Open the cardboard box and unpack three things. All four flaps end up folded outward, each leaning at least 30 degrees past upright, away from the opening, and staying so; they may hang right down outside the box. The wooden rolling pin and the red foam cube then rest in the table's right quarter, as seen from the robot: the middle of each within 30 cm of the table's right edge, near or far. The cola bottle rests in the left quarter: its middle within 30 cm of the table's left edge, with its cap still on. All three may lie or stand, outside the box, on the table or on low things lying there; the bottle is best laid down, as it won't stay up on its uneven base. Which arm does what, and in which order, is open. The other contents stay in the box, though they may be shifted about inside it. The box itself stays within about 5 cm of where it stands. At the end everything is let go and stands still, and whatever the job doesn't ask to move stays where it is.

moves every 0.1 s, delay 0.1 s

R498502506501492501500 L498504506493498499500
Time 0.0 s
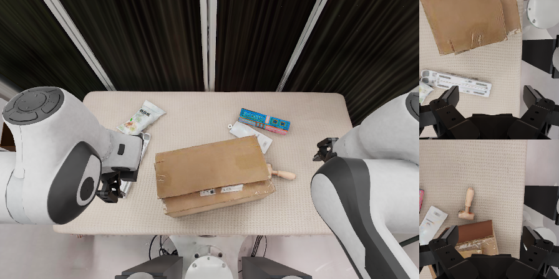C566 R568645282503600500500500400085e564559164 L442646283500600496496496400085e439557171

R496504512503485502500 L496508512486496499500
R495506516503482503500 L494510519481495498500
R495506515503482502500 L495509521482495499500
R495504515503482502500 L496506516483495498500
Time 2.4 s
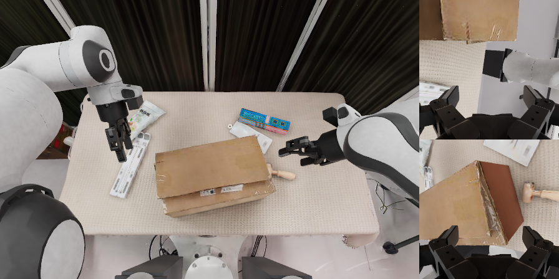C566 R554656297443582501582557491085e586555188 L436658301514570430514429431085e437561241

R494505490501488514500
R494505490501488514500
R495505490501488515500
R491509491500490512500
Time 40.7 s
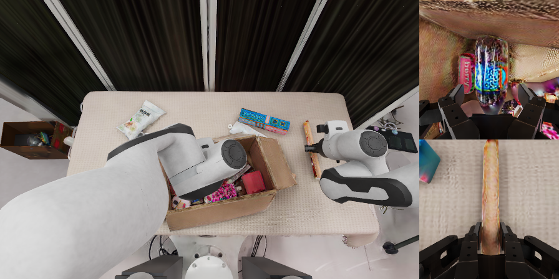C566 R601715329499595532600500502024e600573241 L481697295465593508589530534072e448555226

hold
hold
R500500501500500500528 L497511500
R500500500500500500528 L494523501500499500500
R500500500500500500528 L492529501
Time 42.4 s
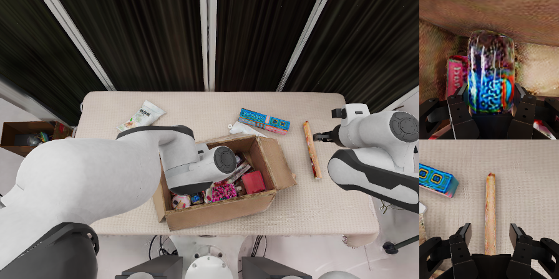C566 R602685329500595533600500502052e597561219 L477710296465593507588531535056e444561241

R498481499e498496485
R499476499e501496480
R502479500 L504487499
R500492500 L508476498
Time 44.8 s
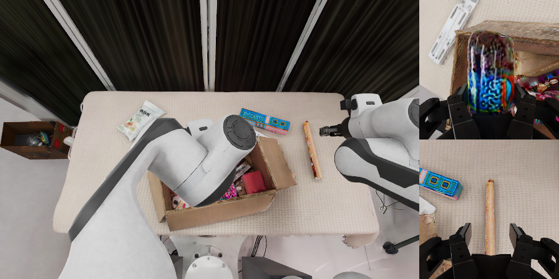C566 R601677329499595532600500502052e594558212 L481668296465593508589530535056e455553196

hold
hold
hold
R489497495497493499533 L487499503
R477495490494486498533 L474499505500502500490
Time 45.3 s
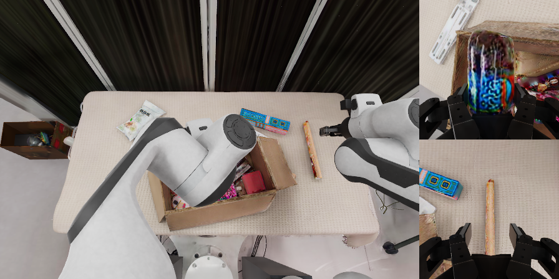C566 R600677328499595531600499506055e595558211 L479668296465593507589531535056e455553195

R470492486493483498530 L464500508
R472493486493483498521 L465501507501503500490
R472494485492483498512 L467501507500503501490
R472494486492483498500 L467500508500503500490
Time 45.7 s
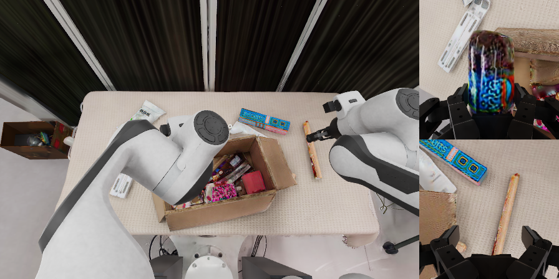C566 R586674322495598518594499535085e597558208 L463668299465593508590531531056e454553193

R472492487493483498500 L466500508500503500490
R472492487493482498500 L466501507501503500490
R472493486492482498500 L466501507501503501490
R471494487492483498500 L467500507501503500490
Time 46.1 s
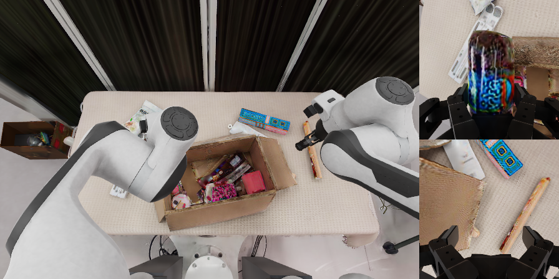C566 R576671317495600507583500556085e599559208 L451668302466593510591531528056e454553193

R471495487492483498500 L467500508500503500490
R470496487492483499500 L466500508
R471497487492483498500 L466503507500502501490
R471498487493483498500 L467506508501503500490
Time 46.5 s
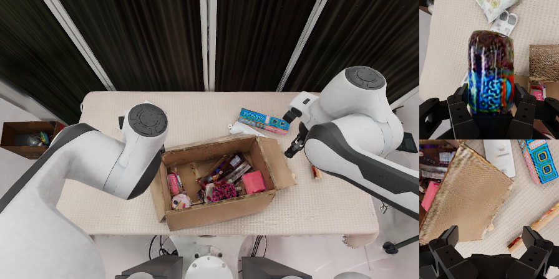C566 R563670312498600495566506575085e598559211 L437668305466593510592531525056e452552195

R471501487493483498500 L468509508
R471503487492483498500 L468511508500502500490
R471503488492483498500 L470514508
R471503488492483498500 L472516508
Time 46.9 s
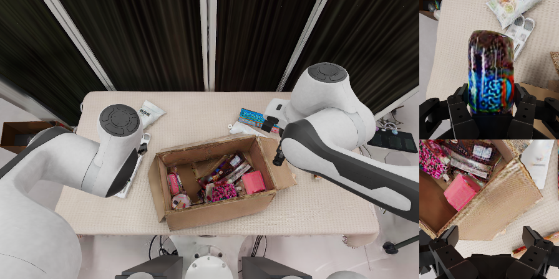C566 R549671306504598483542514590085e593559218 L423674308466594511593530523056e449552202

R471503487492483498500 L472518507
R472504488492483498500 L472519507
R471503488492483498500 L473519508
R472503488492483498500 L473519508
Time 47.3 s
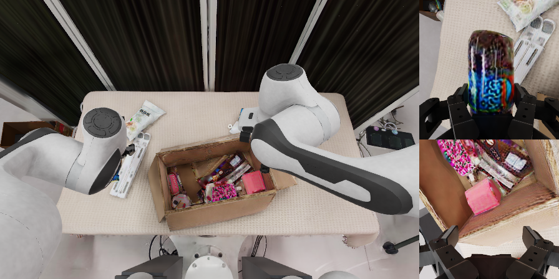C566 R539672301512596475522522595085e586558224 L413681310467594511593530523056e443552211

R477510489493484498500 L473519508
R483517490493484498500 L473520508
R496527491493486498500 L473520508
R504531494494488499500 L473520508
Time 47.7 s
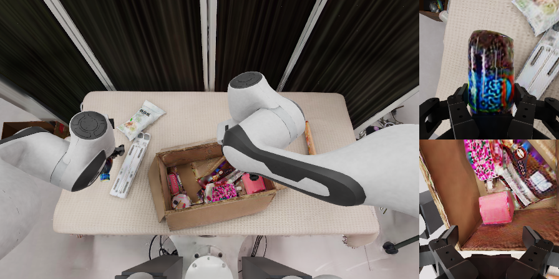C566 R532678296522593469500532595085e581560232 L402689312466594511593531523056e435554221

R509534496495489500500 L473519507
R509534496496490499500 L473519507
R506531495497490499500 L474520507
R504527496497491499500e509517521 L476520507
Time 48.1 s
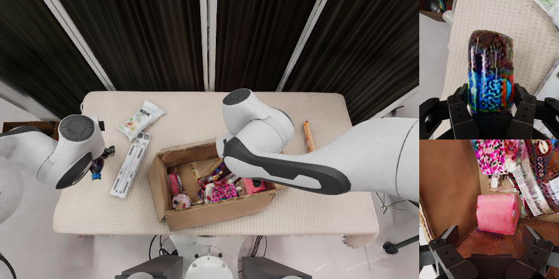C566 R535692294528590467486538591085e584566241 L390697314466594511592531523056e426557229

R503516498498495500500e509512514 L486513506
R501506500 L493513504
R500498502 L497513503
R499497500 L496517502
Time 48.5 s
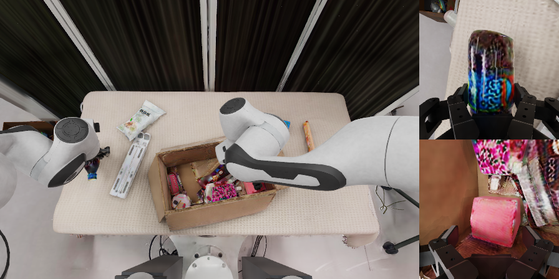C566 R536696294530589467483540590085e586570246 L386703315466593511592531523056e420560234

L496513502
L498508502
L501507502
L502509502
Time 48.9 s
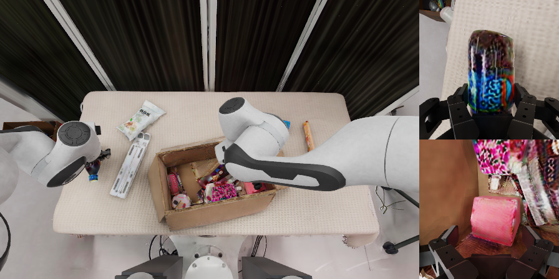C566 R536696293530589466482540590085e586569246 L385707316466593511592531523056e417563238

L500509501
L500507501
L500507501
L501505501
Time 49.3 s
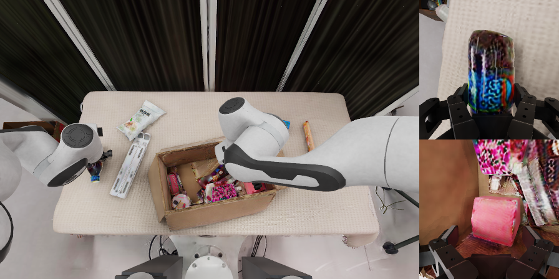C566 R536696293530589466482540590085e586569246 L385710316466593511592531523056e416564240

L501502501
hold
hold
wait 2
R502510498 L500500500501500500529
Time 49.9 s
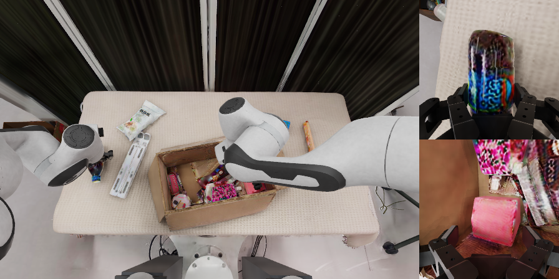C566 R536696293530589466482540590085e586570246 L385711316466593511592531523056e416565240

R505520496 L500500500501500500529
R505526496 L500500500500500500529
R502523497500501500500 L501501499499500500521
R501518500 L506489497499500500512
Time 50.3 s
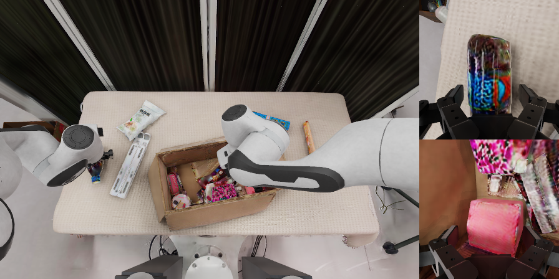C566 R538704291529589466483540590085e587572249 L385710316466593512592531523082e417563238

R501517501 L510477496
R499513504505499501500 L511465494
R498507506509498502500 L509465493
R498502505510498503500e505493490 L506472495
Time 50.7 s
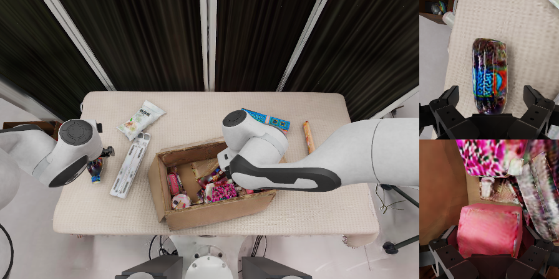C566 R538709293528592472481534592085e588573250 L388698315465593513592531523085e423559231

R499501504511498503500e506492488 L503472497
R498501506512498504500 L502470498
R498501505512498503500 L501471497
R499500503506499501460 L502474497
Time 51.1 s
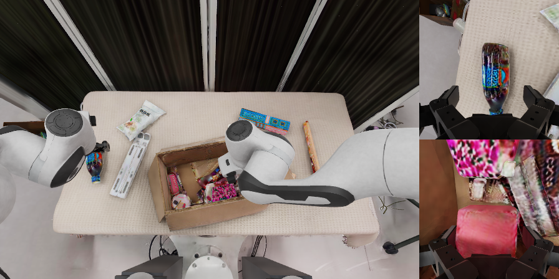C566 R537709295525596488477518596085e589570245 L389685315465593513592531523085e431554222

R500500501501500500460 L502478498
R500501502500500500460 L501487499
R499501504501500501460 L501497498
R499501503501500501460 L501505498
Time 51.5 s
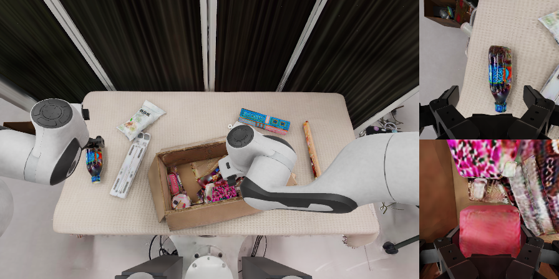C566 R537709294525596488477518596070e588569244 L389678315465593512592531523085e436552217

R499501503500500501460 L501504499
R496487504500500500460
R493474506
R493462506 L500502500
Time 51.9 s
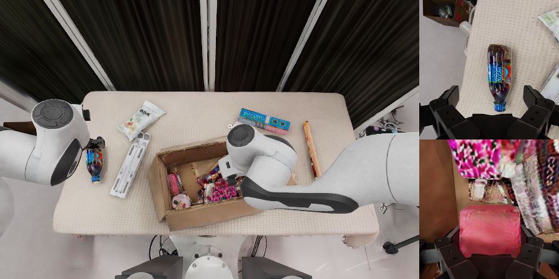C566 R536704295524596488477518596070e588567241 L389679315466593512592531523085e435553217

R496461505 L500502500
R498469502e505491481
R500469501e511495483
R499466500
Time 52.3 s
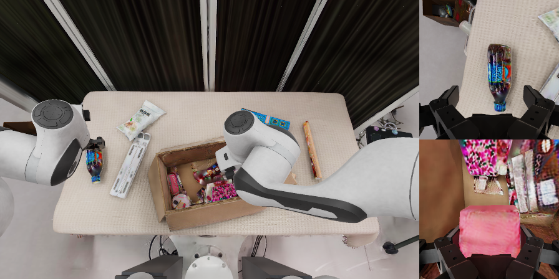C566 R534691296525596489477517596070e587562233 L389679315466593512592531523085e435553217

R499461501
R500476500
R500478500
R500476500
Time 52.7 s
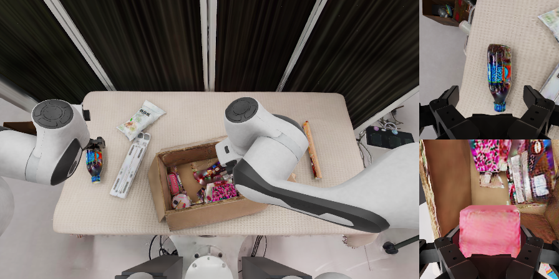C566 R534680296525596489477517596070e591561227 L389679315466593512592531523085e435553217

R499469501
R500475501
R500486500
R500488500
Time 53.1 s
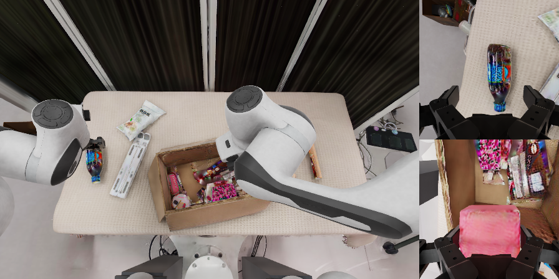C566 R534670297525596489477517596070e594561224 L389679315466593512592531523085e435553217

R500488501
R500487501
R500489501
R500491500
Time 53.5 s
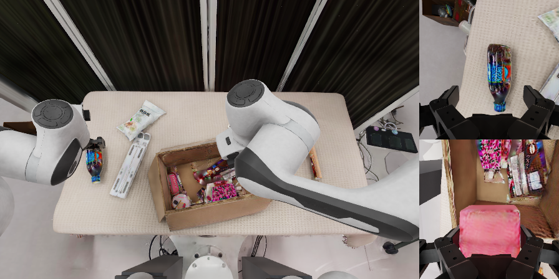C566 R534666297525596489477517596070e595561223 L389679315466593512592531523085e435553217

R500492500
R500491500
R500492501
R500495501
